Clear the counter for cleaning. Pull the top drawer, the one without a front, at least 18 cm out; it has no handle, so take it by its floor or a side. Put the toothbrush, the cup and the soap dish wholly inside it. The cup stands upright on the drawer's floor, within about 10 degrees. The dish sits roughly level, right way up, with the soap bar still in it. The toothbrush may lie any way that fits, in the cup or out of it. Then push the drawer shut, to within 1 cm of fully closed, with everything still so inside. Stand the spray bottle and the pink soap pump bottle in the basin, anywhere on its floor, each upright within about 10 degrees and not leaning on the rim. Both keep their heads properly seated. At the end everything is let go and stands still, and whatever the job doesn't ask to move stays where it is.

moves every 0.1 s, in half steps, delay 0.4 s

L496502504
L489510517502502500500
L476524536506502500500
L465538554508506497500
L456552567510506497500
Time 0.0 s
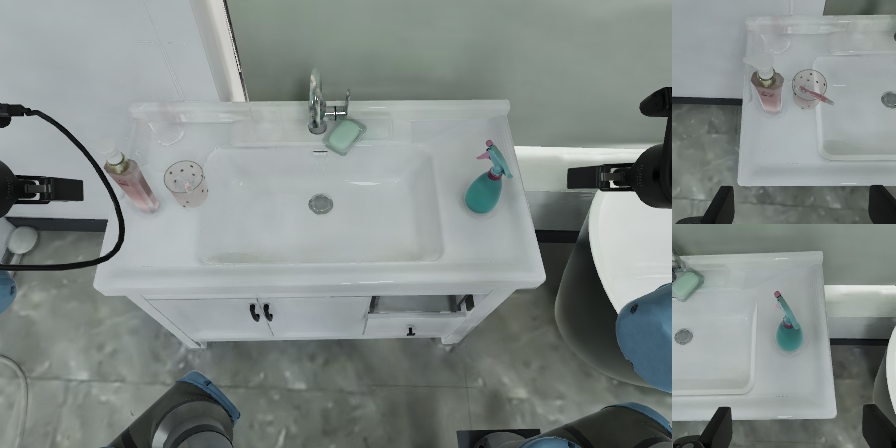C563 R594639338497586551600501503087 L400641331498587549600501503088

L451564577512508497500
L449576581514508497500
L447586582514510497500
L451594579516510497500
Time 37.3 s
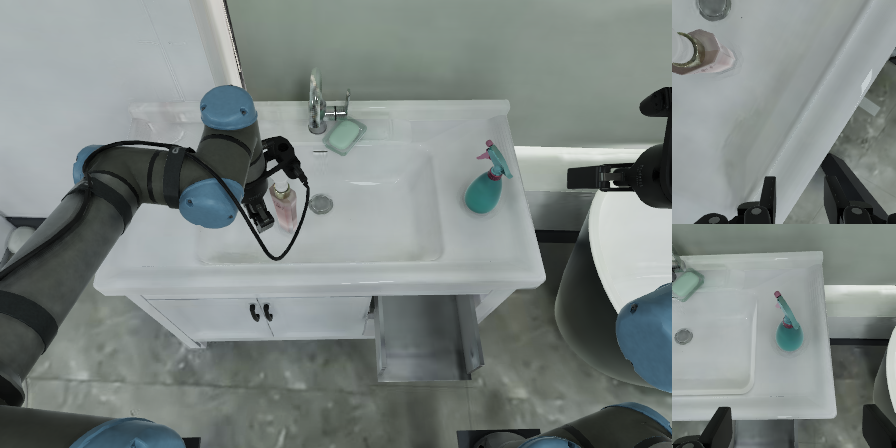C563 R594639338497586551600501503087 L461704355502600495559495419035

L430496557494426502500
L427498551494428504500
L429500547494430504500
L431500543494434504500
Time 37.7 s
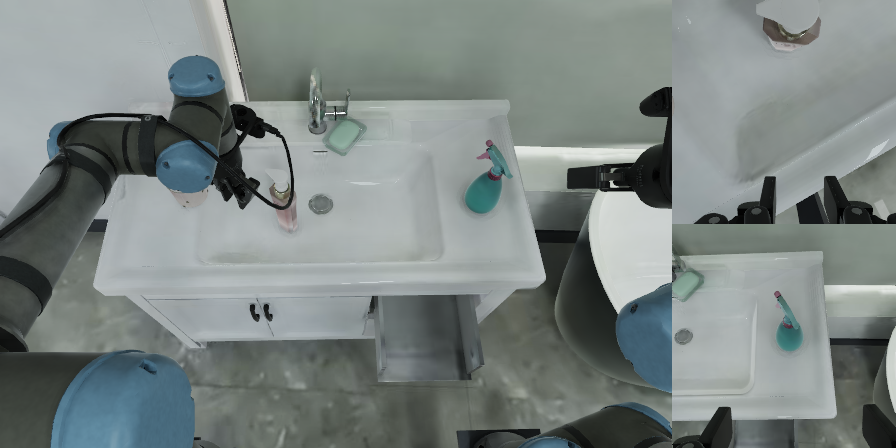C563 R594639338497586551600501503087 L449703366503600494590494457035

L432500540494440502500
L436500534494444502500
L442502530496450502500
L450502525496454502500
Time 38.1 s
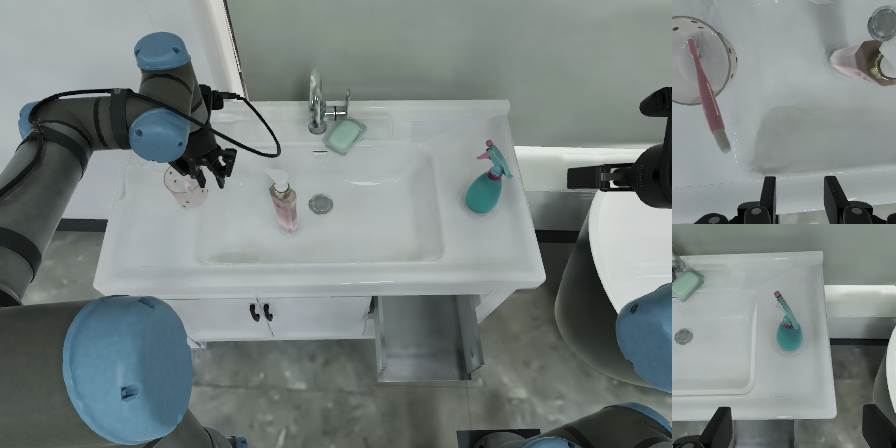C563 R594639338497586551600501503087 L436703375504600492600496501035

L457502521496462502500
L465500516496470502500
L475500512498478502500
L482500507498486500500
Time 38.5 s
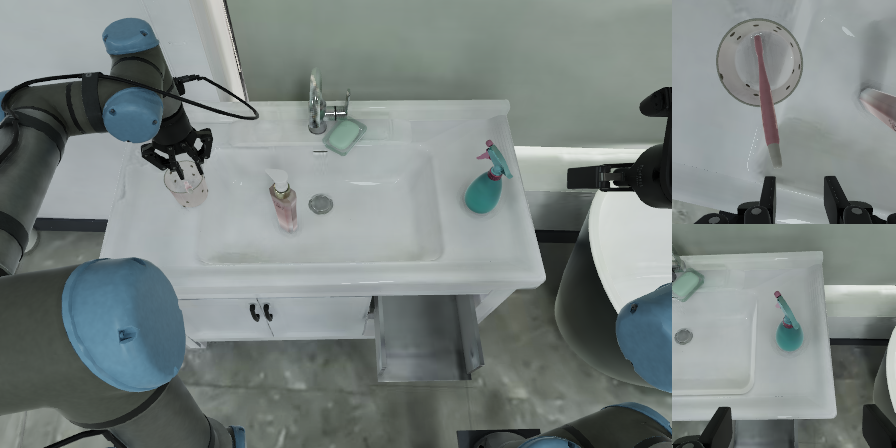C563 R594639338497586551600501503087 L424703382506599490593498536035

L492502505498494500500
hold
hold
hold
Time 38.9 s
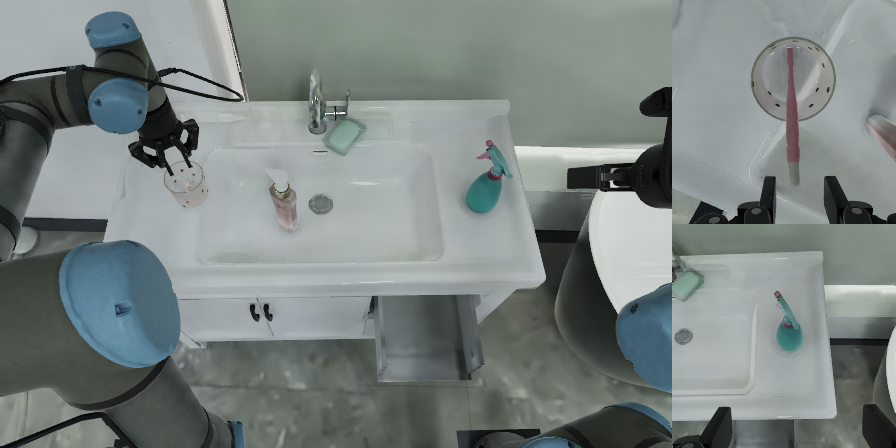C563 R594639338497586551600501503087 L418703384506599490585500552035

hold
L502510498
L504522496
L506532494
L506534494
L506532494
L506532496
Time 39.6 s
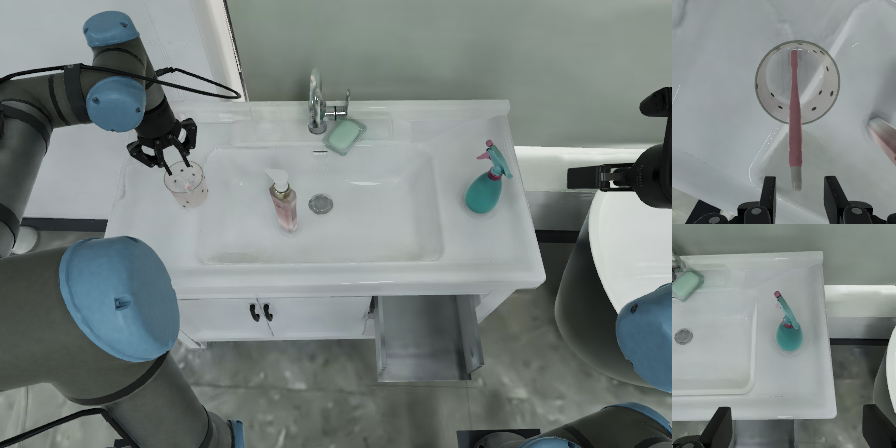C563 R594639338497586551600501503087 L417704385506599489584500554035

L506532496
L504534494
L504534494
L504534496
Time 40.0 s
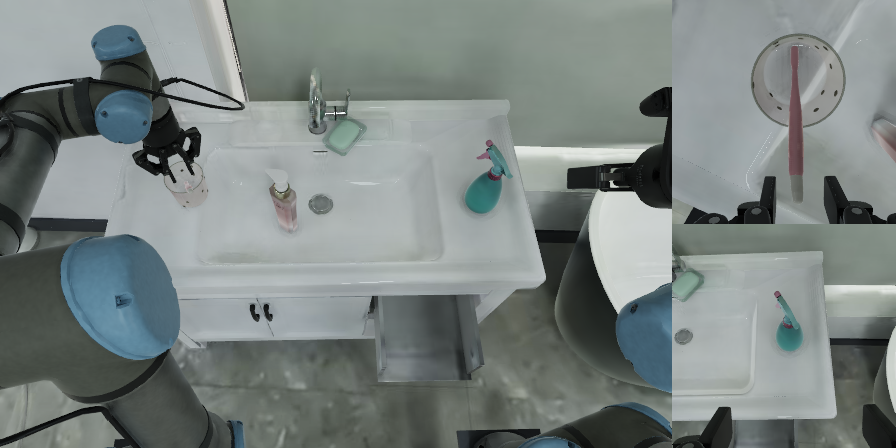C563 R594639338497586551600501503087 L418709384506599489584500554035

L504534496502500500494
L504534494502500500494
L504532494500500500493
L504528496
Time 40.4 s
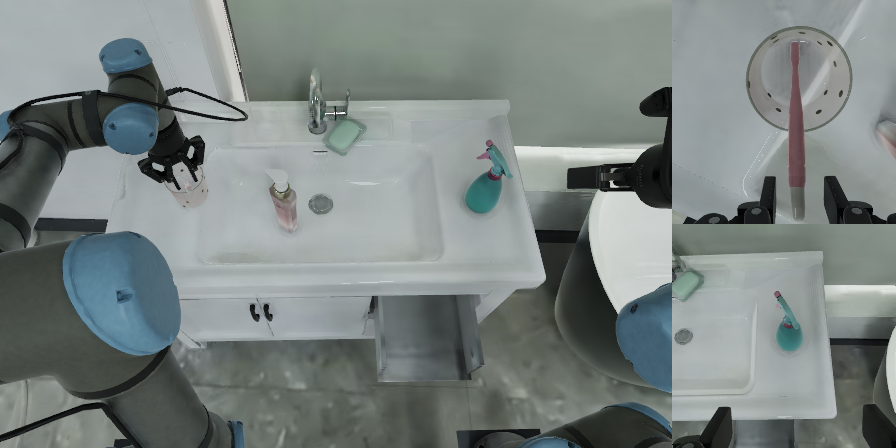C563 R594639338497586551600501503087 L419715383506599489584500554035

L502520498500500500471
L502510498500500500472
L500502500500500500474
L500500500500500500489
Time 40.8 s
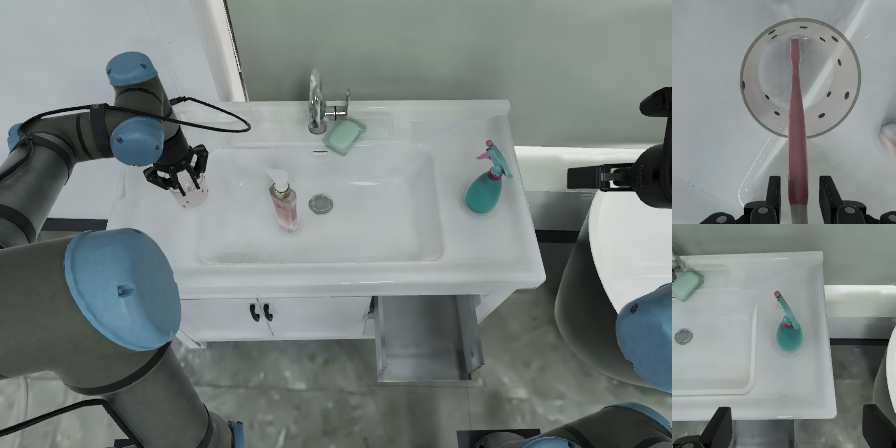C563 R594639338497586551600501503087 L420721382506599490584500554028

L500500500500500500489
L500500500500500500489
hold
hold
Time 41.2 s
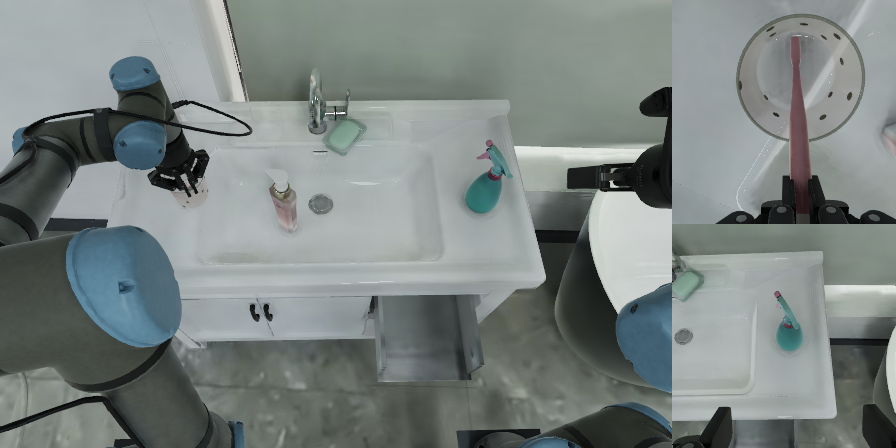C563 R594639338497586551600501503087 L420723382506599490584500554011

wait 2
L500486500
L500470500
L500434500
L500412500
L508396493500504500490
L515396485500508500490
L534406466502520500490
L547418449502530500490
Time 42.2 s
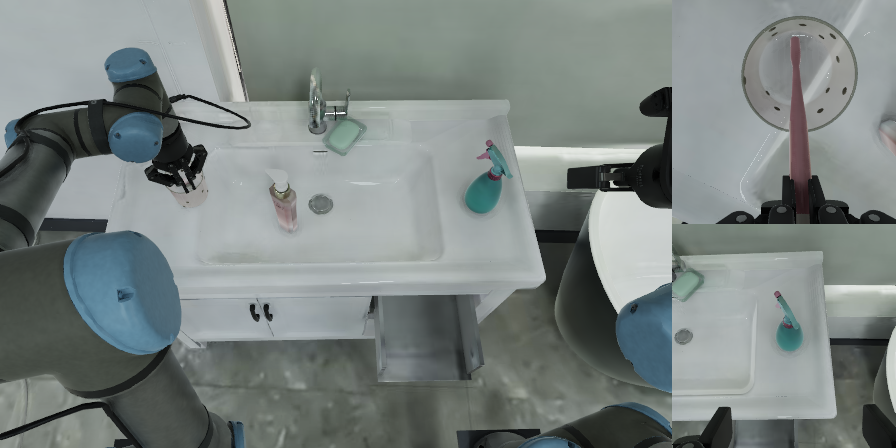C563 R594639338497586551600501503087 L420716382506599489584500554011

L558428436502538500490
L560432432500540500490
L558438436500538500490
L554442440500534500490
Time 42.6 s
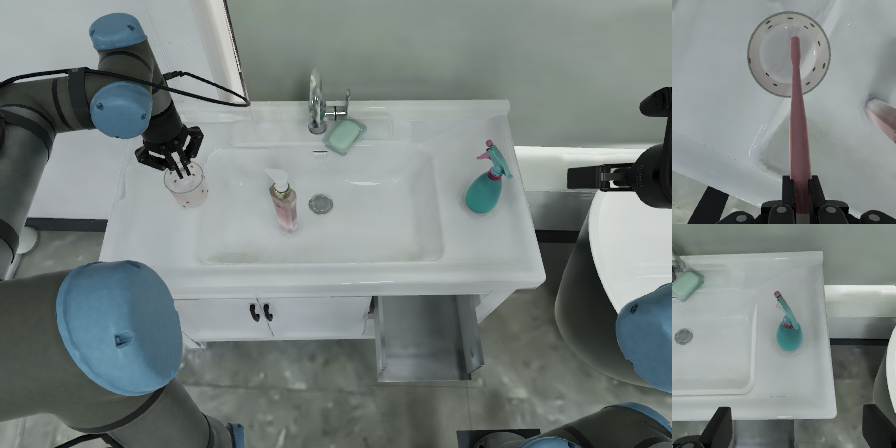C563 R594639338497586551600501503087 L424698378506599489588500547011

L532464464500520500490
L513484485500508500490
hold
hold
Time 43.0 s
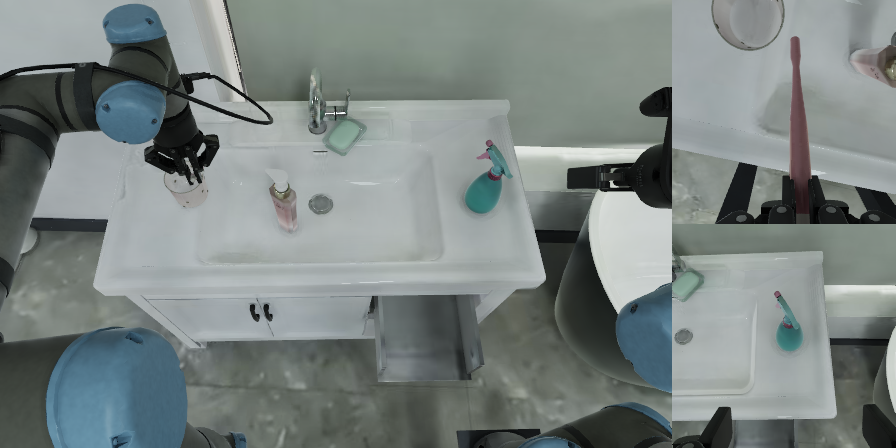C563 R594639338497586551600501503087 L434686366503599488597500524011

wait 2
L514506497500502500490
L553522489500510498490
L611546475498520496490
L665570451497530492490
L705588421495538490490
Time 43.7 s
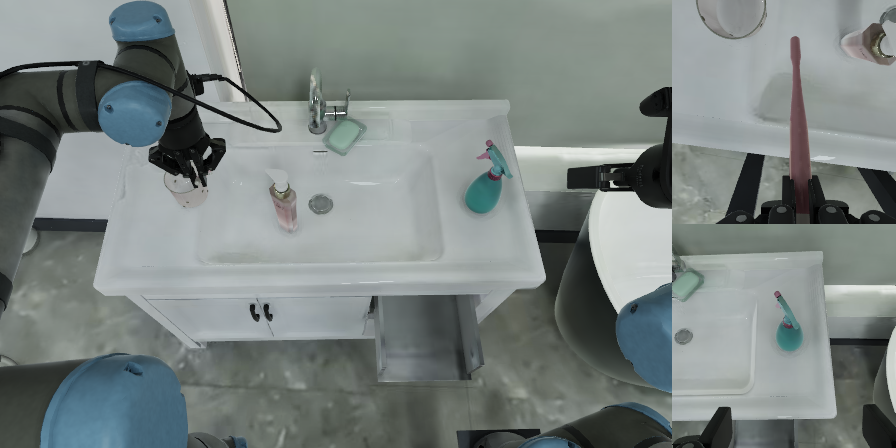C563 R594639338497586551600501503087 L437683363502599488598500518011

L729600383493544490490
L738608344491548491490
L728610307491550491490
L640570367494532494490
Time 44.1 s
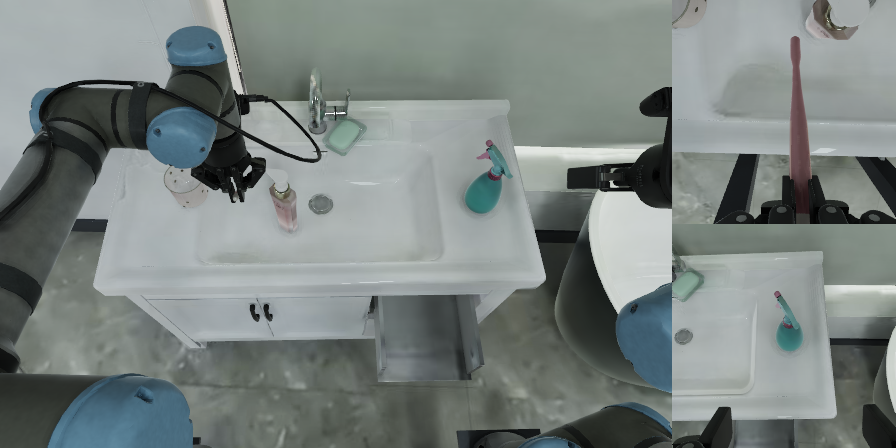C563 R594639338497586551600501503087 L464694355504599486600496501011

L619568352494532494490
L617574320492536495490
L636596253488548495490
L595582269490542497490
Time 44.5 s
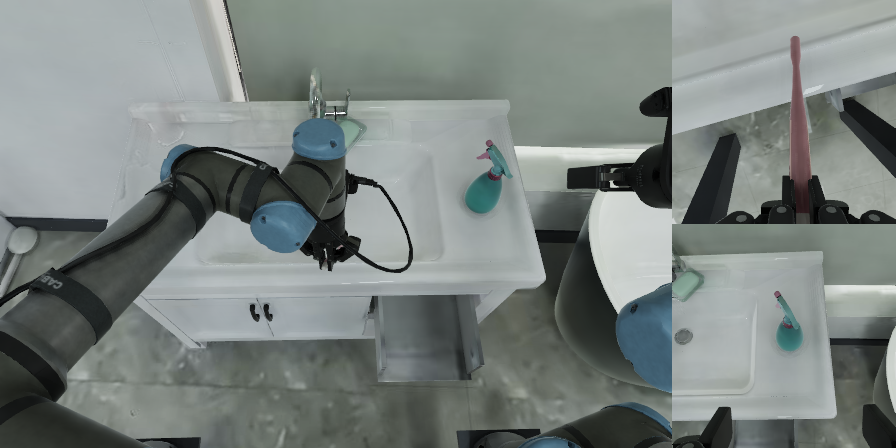C563 R594639338497586551600501503087 L500710329505598480596490475011

L559568300492534497490
L534550343494526496490
L516530403494516498490
L505514456498508500490
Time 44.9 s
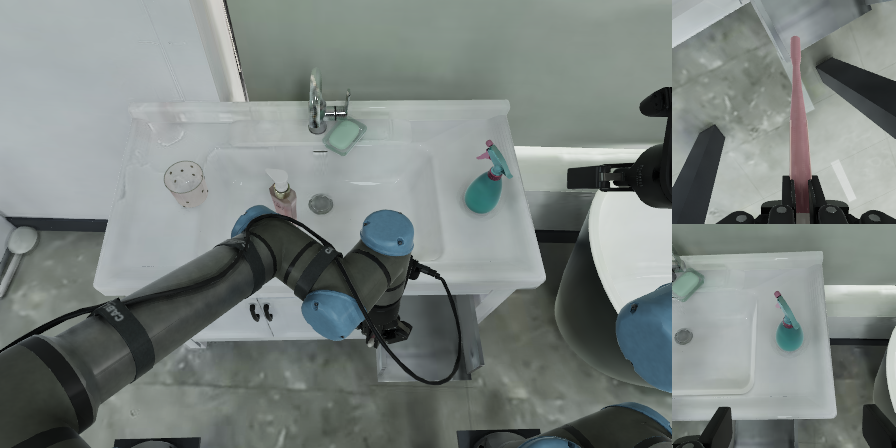C563 R594639338497586551600501503087 L524726289501596473586485451011

L501504488
hold
hold
hold
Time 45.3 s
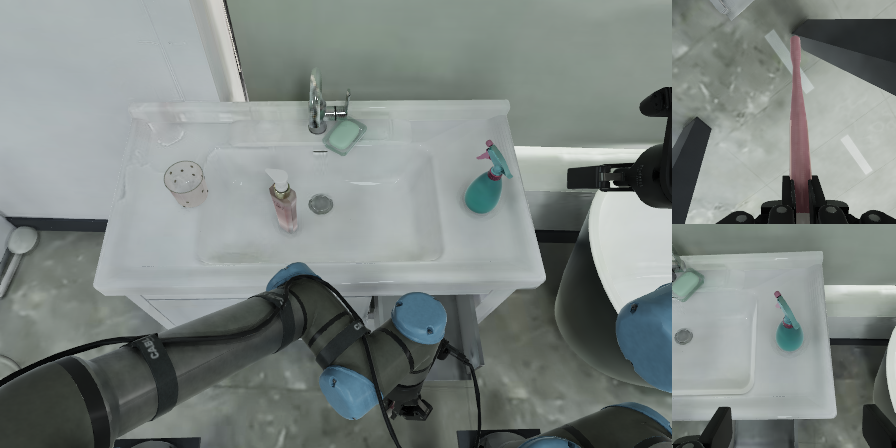C563 R594639338497586551600501503087 L528732268499595470579482441011

L504506506
L518520527506496502490
L538542556514494503490
L560568584522490505490
L575592605528488504490
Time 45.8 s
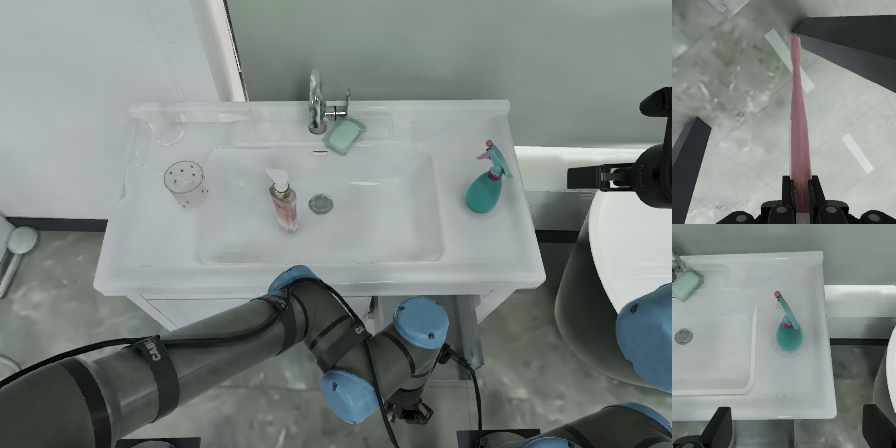C563 R594639338497586551600501503087 L528733267499596470579482441011

L588614621534484504490
L595634630540480503490
L599654632544478501490
L595668628546474497490
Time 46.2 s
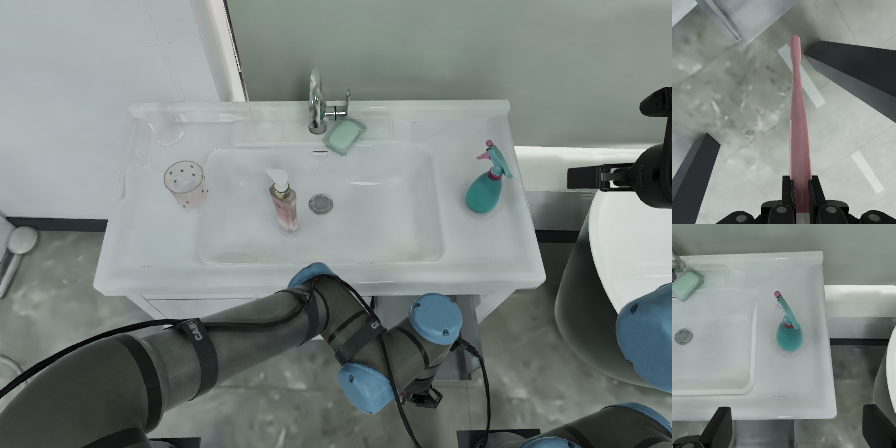C563 R594639338497586551600501503087 L538744281498598482582491444011

L588678617548472495490
L573682603548470491490
L558682586545470489490
L536676568543470485490
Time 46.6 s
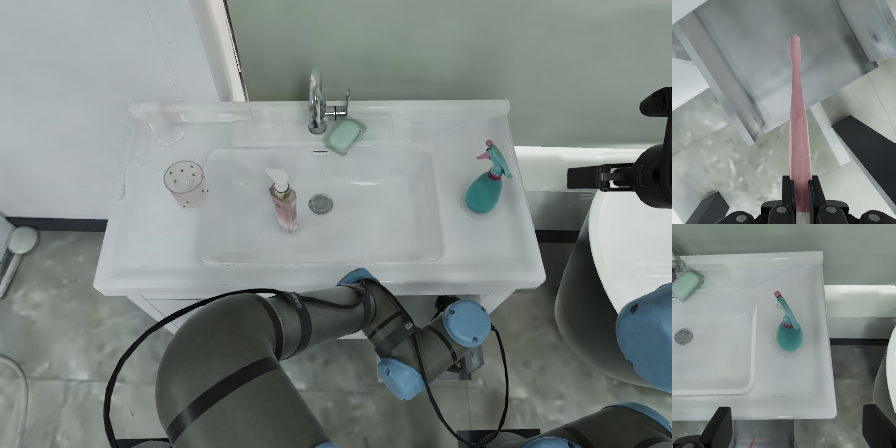C563 R594639338497586551600501503087 L554767302498600506588505453011

L519662549539472485490
L502646534537474484490
L491626521531478484490
L485602509527482484490
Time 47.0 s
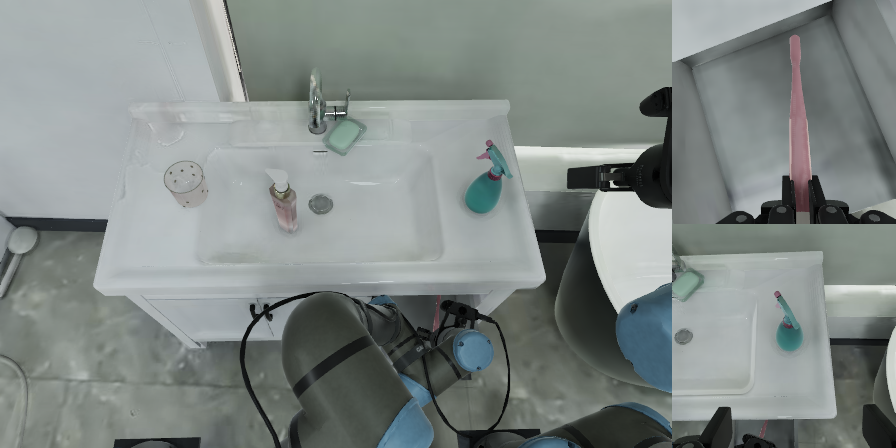C563 R594639338497586551600501503087 L567800321500594535596510473011

L482576503519486489490
L488544501512490493490
L494520500504496498490
L500504500
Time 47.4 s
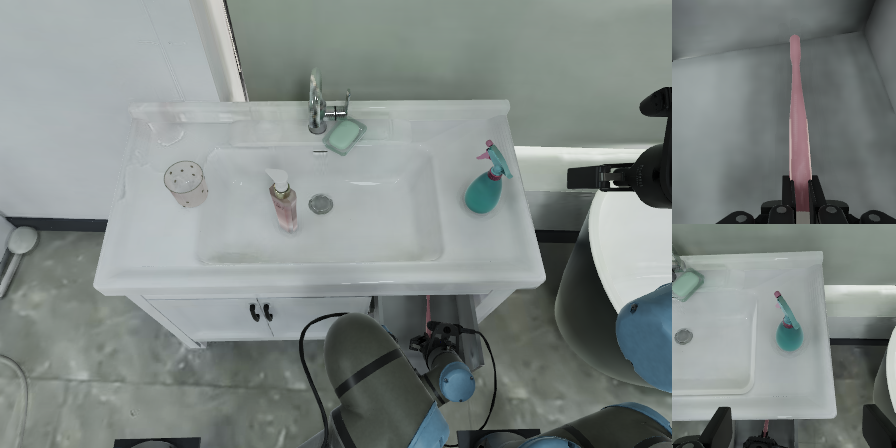C563 R594639338497586551600501503087 L567828327502582557600503492011

hold
hold
hold
L500504500
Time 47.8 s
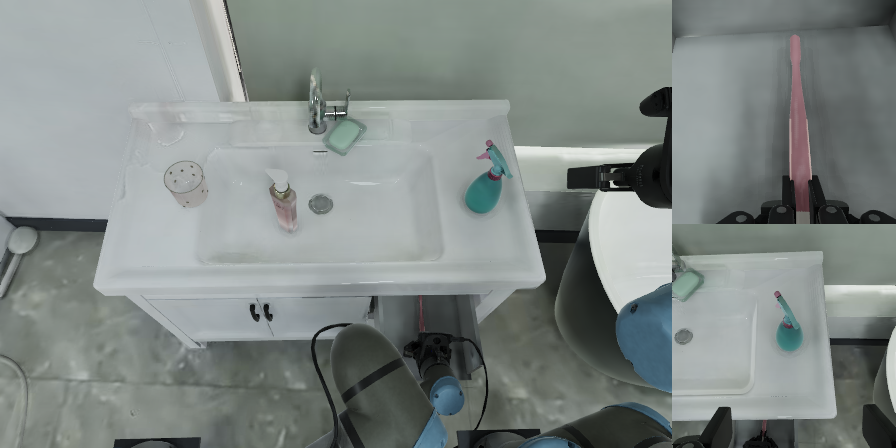C563 R594639338497586551600501503087 L565834328502579561600500496011

L500510500
L500508500500500500514
L500504500500500500512
L500500500500500500512
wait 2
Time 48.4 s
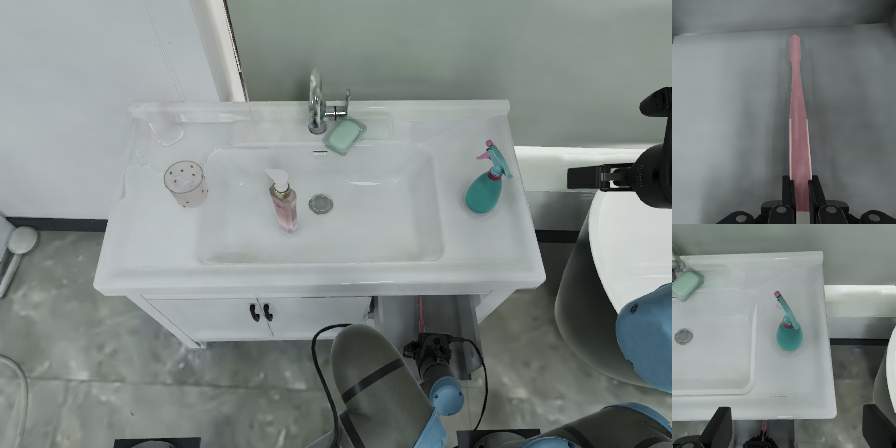C563 R594639338497586551600501503087 L565835328502579561600500496011

hold
hold
hold
hold
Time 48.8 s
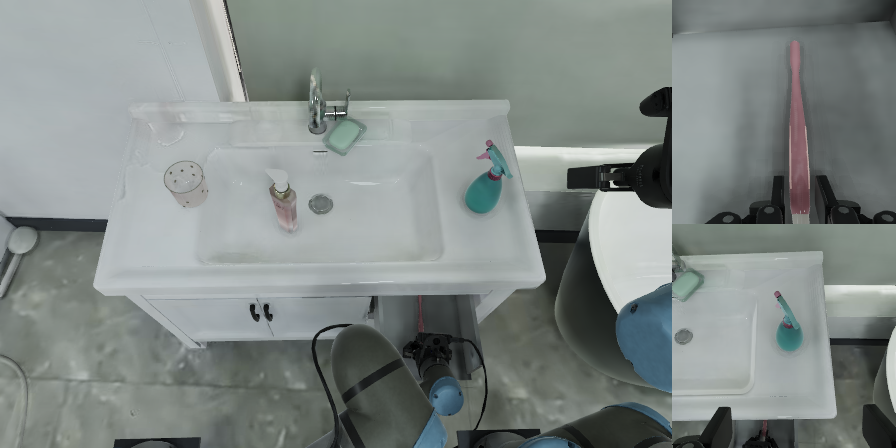C563 R594639338497586551600501503087 L565835328502579561600500496023

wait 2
L497478486
L496454470
L486414467492500501500
L476392473482500499500
L465378482474498500500
L461378487474498500500
L453380491474500500500
L447380493472500500500
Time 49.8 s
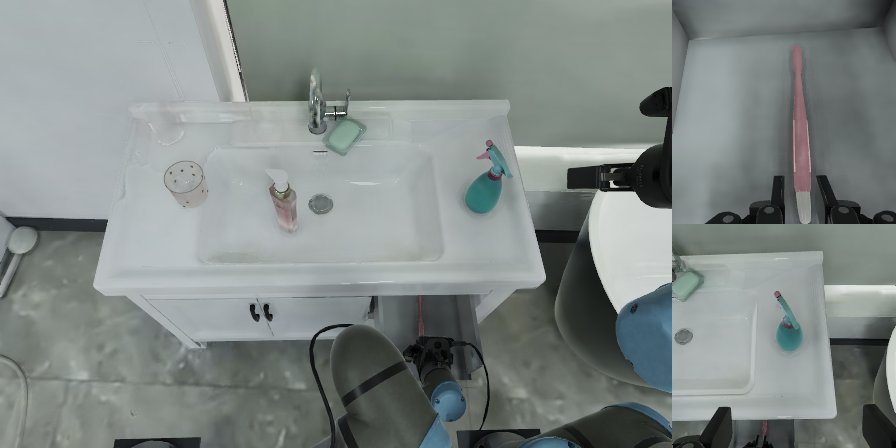C563 R594639338497586551600501503087 L563826323502581559600501496023

L440386500478494499500
L436388504484486499500
L426396509488484497500
L421396511488484497500
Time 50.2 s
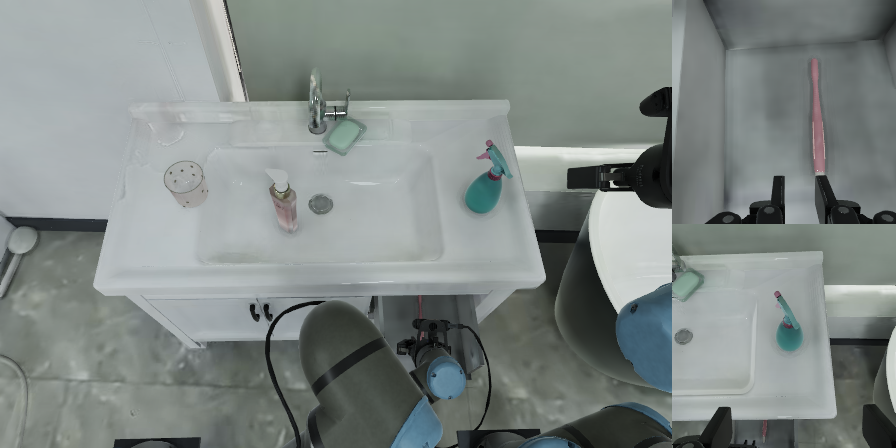C563 R594639338497586551600501503087 L554801320502591542600500496023

L417400511488484497500
L419400511488482497500
L419402513488482497500
L417400513488484497500
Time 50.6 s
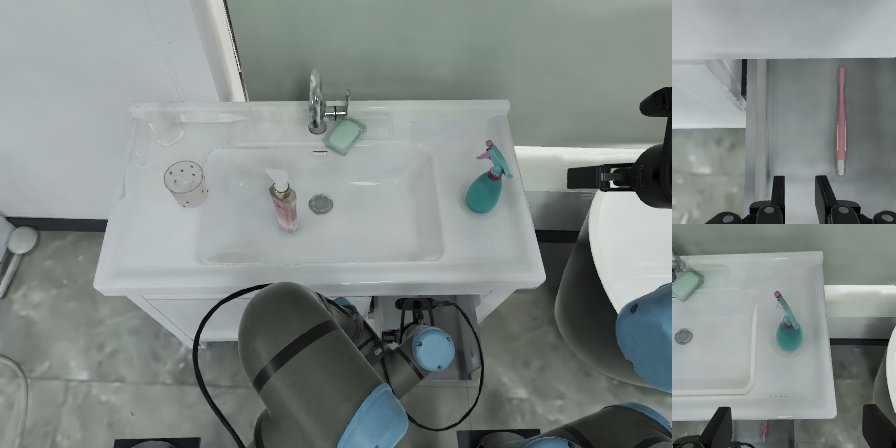C563 R594639338497586551600501503087 L541782321500595533600499505023

L417402511488484497505
L417402511488484497505
L419402511488484497506
L417402511488484497500
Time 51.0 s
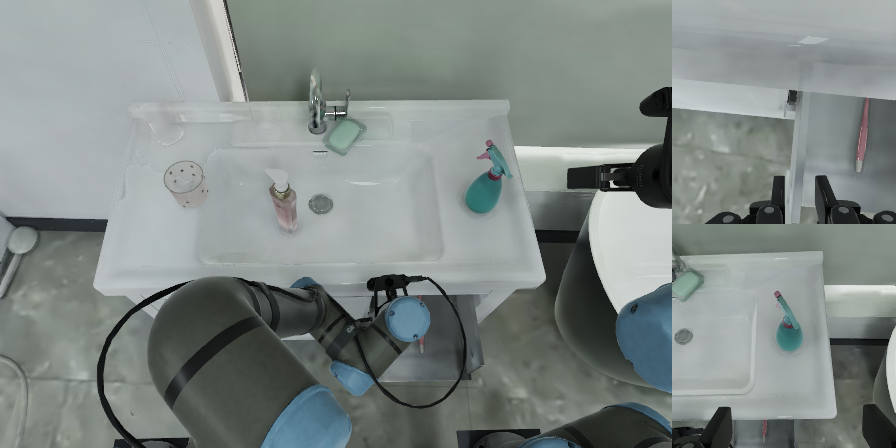C563 R594639338497586551600501503087 L528766323498597526599498515023

L417402511488484497500
L417402511488484497500
L417402511488484497500
L417402511490484497500
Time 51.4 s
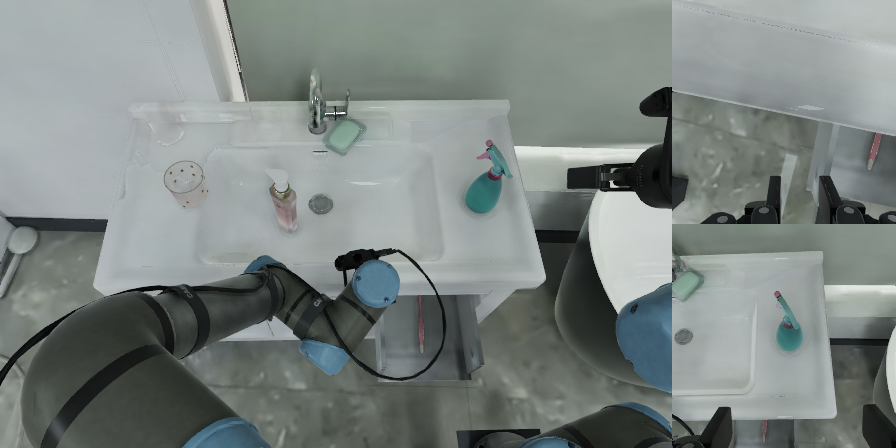C563 R594639338497586551600501503087 L513748325498598518597498525029

L419402513490484497500
L419402513488484497500
L421404513488484497500
L423408511490484499500
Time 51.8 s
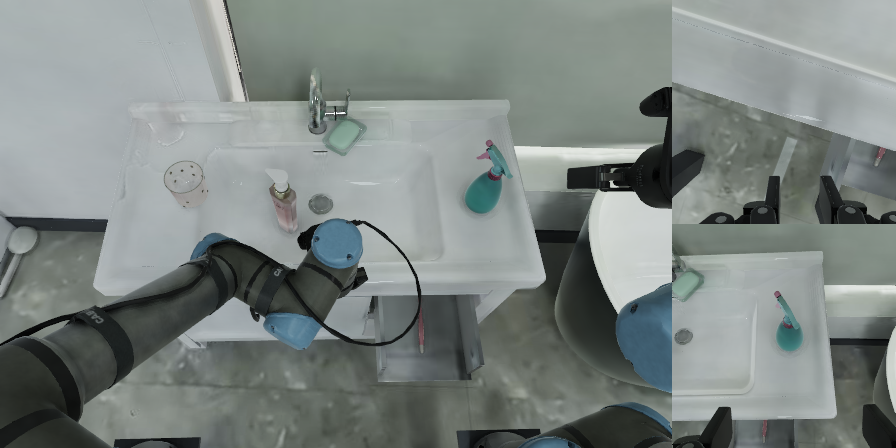C563 R594639338497586551600501503087 L496728327499600509593498536030

L452442507494490498500
L480474503
L500498500
hold
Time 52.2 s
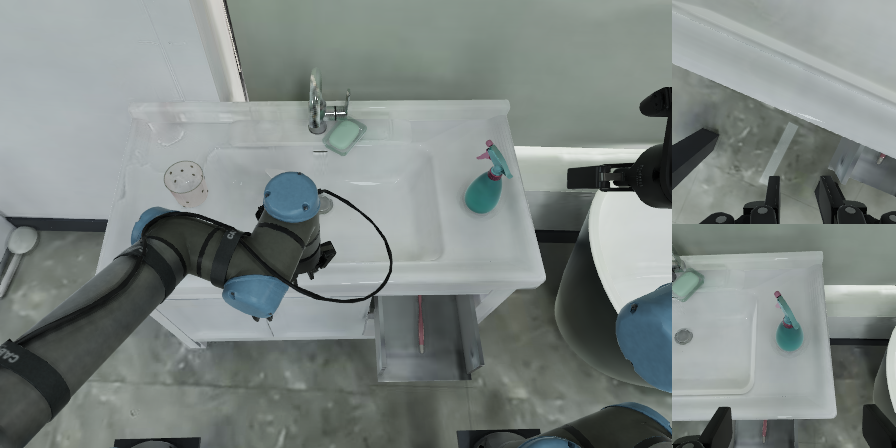C563 R594639338497586551600501503087 L483713329500600502590500544030

hold
L489500521500494500500
L455502575500476500500
L401506643500450500500
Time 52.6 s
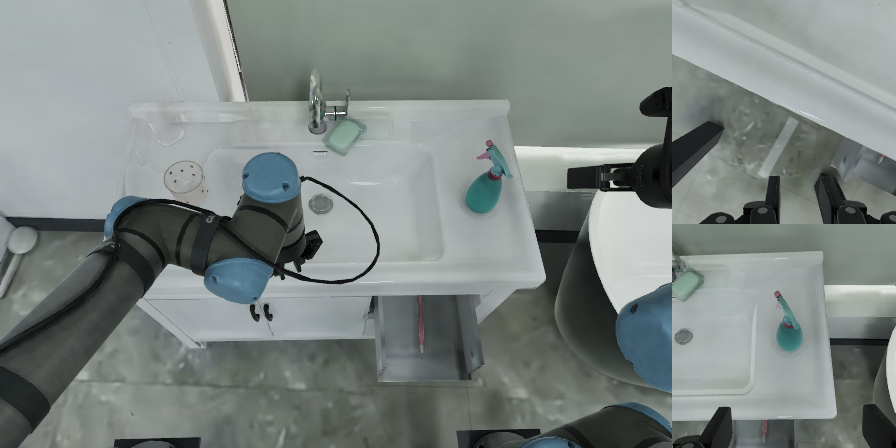C563 R594639338497586551600501503087 L479708329500600500588500547030

L340514695500430500500
L285524712500418500500
L349520636500446500500
L331526619500446500500
L311530609500444500500
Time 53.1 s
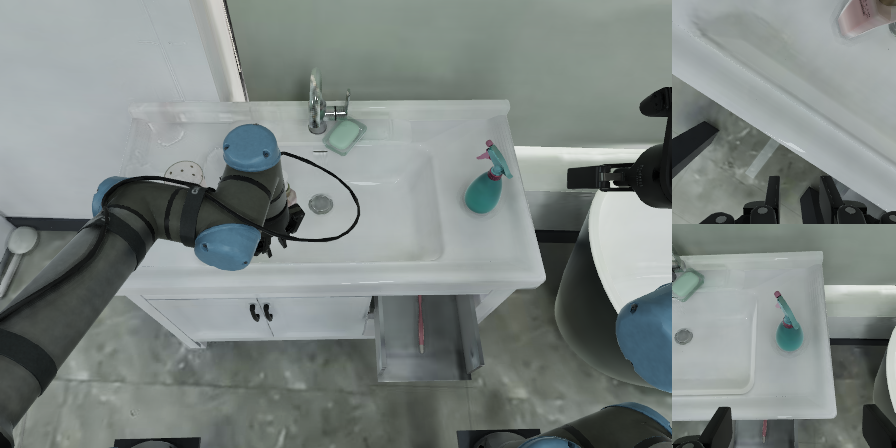C563 R594639338497586551600501503087 L463709351500600500573500568030

L263538622500434500500
L342528566500456500500
L426516529500480500500
L482506505
